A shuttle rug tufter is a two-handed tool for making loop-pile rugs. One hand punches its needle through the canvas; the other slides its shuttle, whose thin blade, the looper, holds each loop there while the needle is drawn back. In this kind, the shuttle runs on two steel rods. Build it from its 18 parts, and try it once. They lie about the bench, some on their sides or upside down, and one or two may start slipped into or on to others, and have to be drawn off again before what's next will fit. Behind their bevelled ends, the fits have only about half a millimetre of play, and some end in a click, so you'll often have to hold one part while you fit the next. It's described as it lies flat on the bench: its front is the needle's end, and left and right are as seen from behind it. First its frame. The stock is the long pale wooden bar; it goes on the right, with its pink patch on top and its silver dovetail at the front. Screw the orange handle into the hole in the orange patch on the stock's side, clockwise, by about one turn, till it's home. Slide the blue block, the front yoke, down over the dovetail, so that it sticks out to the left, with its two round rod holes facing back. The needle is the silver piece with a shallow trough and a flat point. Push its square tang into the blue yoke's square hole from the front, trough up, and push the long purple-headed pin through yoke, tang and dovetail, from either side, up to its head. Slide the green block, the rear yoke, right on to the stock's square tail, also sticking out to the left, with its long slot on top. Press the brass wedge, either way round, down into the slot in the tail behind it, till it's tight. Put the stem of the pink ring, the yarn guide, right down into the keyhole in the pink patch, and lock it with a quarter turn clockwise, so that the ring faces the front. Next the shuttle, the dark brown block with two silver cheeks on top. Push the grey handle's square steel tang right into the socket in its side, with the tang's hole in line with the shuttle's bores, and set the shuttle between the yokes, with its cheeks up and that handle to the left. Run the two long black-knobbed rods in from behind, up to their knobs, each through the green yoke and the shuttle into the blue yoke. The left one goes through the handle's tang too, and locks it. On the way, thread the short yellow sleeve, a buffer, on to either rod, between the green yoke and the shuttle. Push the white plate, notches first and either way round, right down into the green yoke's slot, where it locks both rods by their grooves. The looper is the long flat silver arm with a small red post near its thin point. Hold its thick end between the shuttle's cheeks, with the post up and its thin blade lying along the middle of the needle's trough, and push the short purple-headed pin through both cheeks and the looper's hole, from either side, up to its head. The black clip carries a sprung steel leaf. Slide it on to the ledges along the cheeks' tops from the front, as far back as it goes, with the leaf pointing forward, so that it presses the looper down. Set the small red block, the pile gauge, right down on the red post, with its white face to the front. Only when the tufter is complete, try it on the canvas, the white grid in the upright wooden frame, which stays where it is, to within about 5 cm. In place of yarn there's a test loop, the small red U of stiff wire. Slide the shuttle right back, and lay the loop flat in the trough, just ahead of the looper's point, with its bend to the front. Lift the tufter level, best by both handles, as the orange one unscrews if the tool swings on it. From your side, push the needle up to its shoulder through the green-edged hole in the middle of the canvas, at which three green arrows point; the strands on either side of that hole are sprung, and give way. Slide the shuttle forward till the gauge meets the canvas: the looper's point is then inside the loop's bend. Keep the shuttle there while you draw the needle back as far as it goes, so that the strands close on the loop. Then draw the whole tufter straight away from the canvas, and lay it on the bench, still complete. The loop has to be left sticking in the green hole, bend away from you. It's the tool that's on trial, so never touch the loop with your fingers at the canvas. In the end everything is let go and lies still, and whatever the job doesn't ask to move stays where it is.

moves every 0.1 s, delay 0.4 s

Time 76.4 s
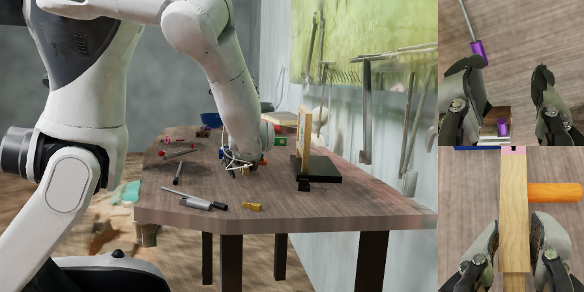C513 R522581521499550586600501501028e493486428 L516573623520598498485501401039e464441620

L496501502
L496501502
L496501502
L496501502
L497501501
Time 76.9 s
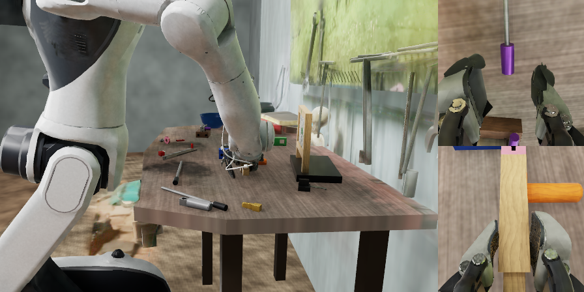C513 R522581521499550586600501501028e493486428 L517578631522598500501499400039e463448623

L498500501
hold
hold
L499505500501500501495
L498510500501500501495
L499509499
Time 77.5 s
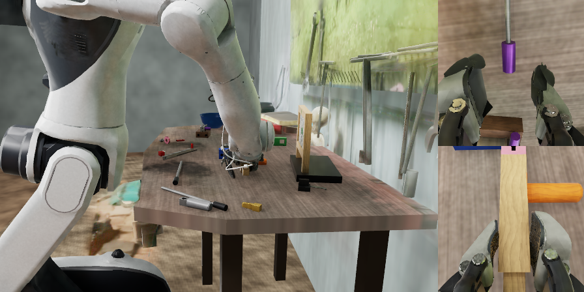C513 R522581521499550586600501501028e493486428 L516578631521598500501499400039e463448623

L501507499500500500493
L502507499500500499494
L502508499
L501507499
L502504499
